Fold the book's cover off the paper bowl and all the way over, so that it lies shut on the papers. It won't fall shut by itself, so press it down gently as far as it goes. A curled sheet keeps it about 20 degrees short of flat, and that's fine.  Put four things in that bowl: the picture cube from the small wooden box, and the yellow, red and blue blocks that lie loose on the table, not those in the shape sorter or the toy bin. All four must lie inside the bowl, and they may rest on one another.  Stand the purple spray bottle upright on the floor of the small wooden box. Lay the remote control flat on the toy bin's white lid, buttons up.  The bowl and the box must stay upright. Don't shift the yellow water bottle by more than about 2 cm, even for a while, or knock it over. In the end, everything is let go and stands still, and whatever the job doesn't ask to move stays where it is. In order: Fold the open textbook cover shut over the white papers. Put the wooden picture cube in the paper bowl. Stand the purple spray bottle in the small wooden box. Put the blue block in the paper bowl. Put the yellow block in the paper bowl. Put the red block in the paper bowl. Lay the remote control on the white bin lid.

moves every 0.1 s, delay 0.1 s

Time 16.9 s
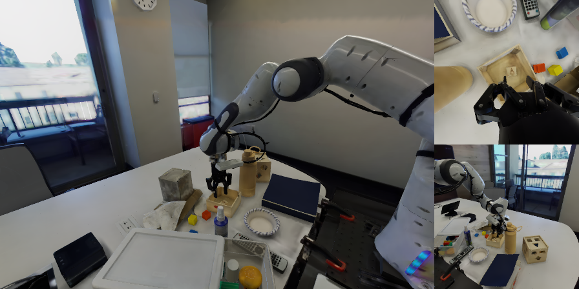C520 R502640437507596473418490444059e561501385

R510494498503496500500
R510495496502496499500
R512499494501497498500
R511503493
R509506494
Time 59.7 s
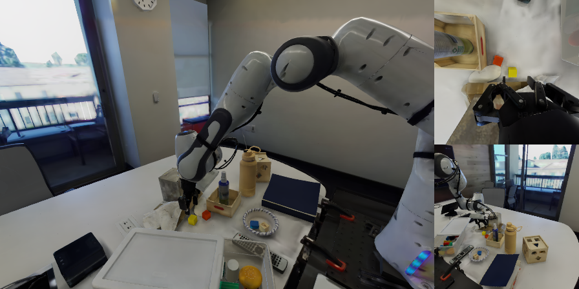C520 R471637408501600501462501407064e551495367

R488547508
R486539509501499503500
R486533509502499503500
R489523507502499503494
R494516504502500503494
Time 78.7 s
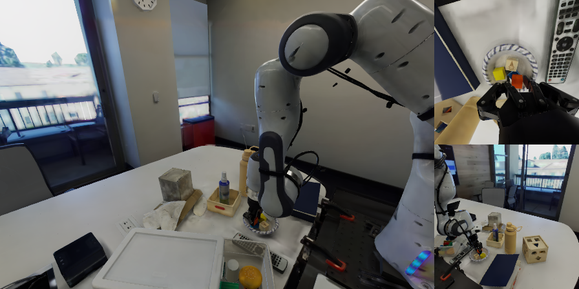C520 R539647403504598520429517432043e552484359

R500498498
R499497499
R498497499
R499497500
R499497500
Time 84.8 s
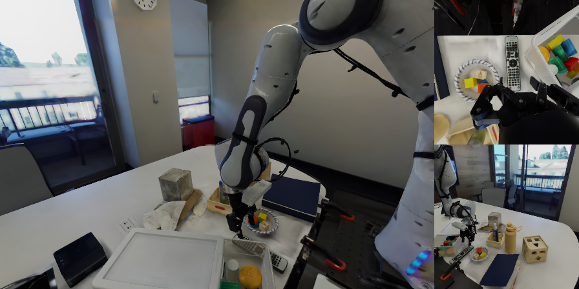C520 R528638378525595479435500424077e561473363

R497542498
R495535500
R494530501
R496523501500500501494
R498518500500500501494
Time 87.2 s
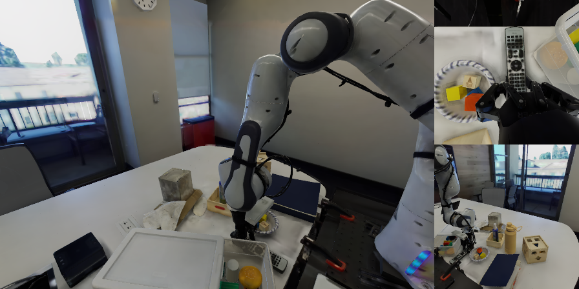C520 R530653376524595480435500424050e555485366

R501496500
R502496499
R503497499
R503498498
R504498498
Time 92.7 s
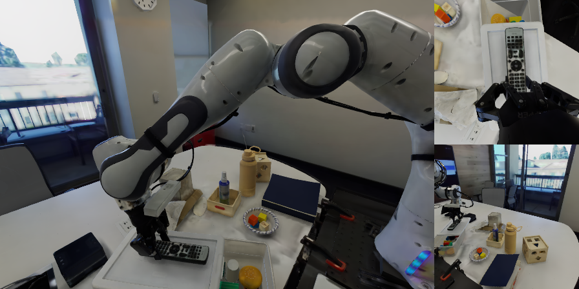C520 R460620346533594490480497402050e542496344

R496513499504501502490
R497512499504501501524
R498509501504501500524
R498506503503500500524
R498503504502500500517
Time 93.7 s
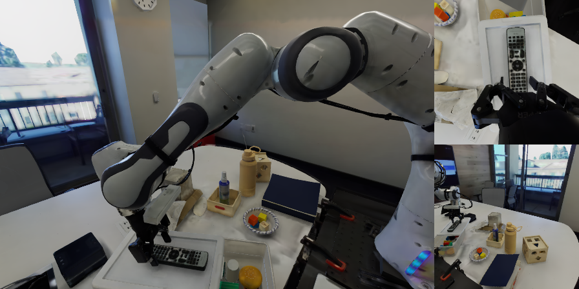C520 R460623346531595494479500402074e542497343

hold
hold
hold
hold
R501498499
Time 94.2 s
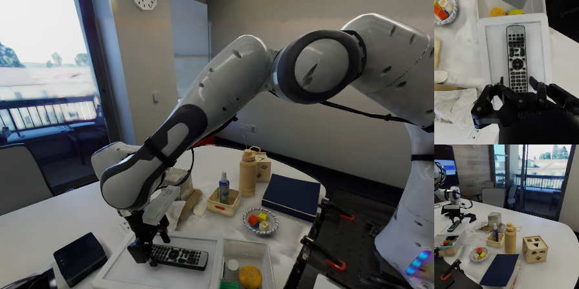C520 R459623346531595494479500402074e542498343

R501498499
R502499499
R502499500
R502499500
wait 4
R501484500
R501469500
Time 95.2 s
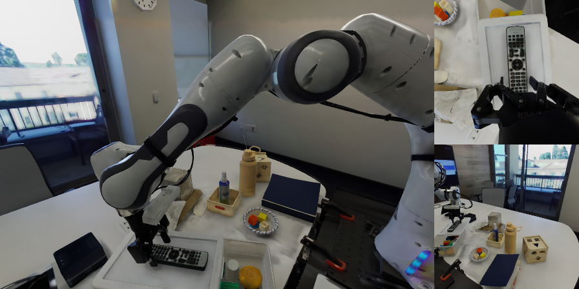C520 R459623346532595494479500402074e542497343

R505449499500500500509
R510434497500500500509
R517430496499500500511
R524432493
R526446492499500500505
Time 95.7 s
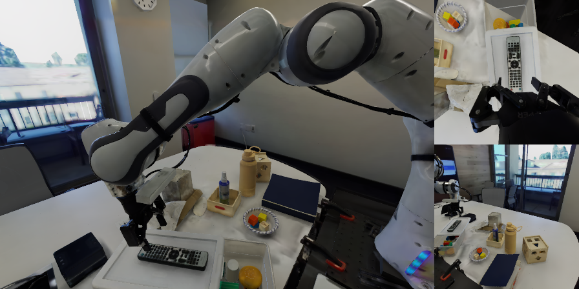C520 R458606347531595495480501402085e545489342

R526458492
R522476493
R518488494
R515496494
R512499495
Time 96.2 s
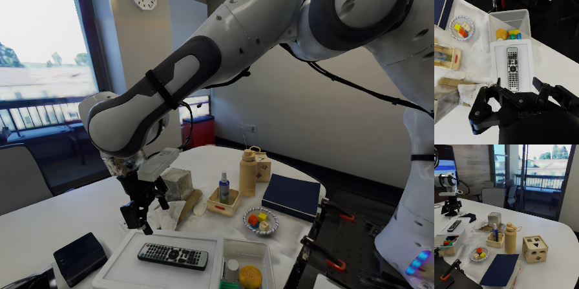C520 R461593346531595496480502402088e550478341

R510499495
R509497495
R507497495
R505498496
R502500498
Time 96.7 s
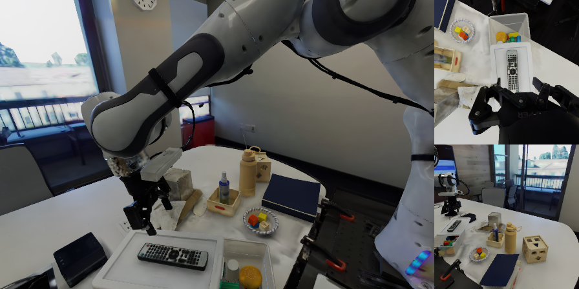C520 R464593345532594495480502402088e551477341

R500501498
R499502498
R498502499
R498501499
R498501500
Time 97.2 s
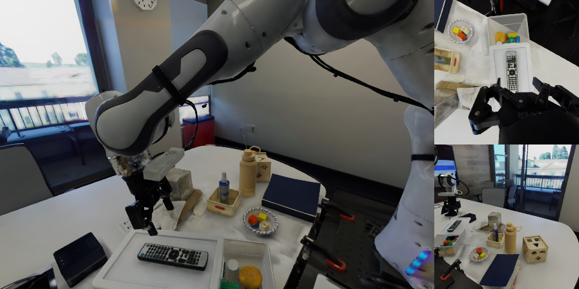C520 R465593345531595494479500402088e552475342

R498501500
hold
hold
hold
hold
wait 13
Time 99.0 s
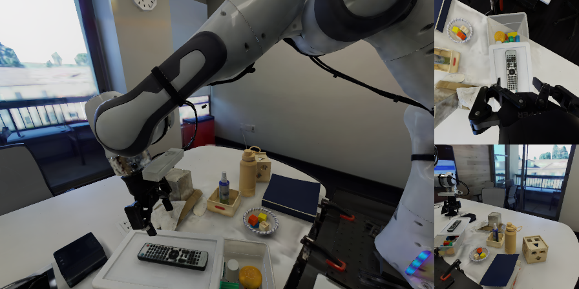C520 R464593345531595494479500402088e552476342

hold
hold
hold
hold
hold
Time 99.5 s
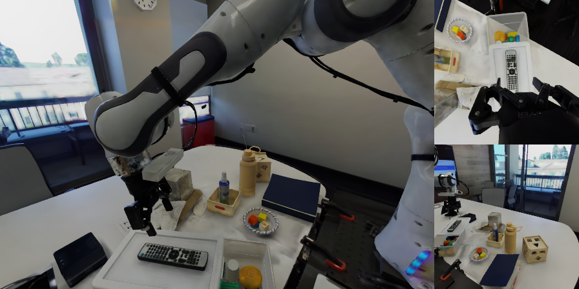C520 R464593345531595494479500402088e552476342

done
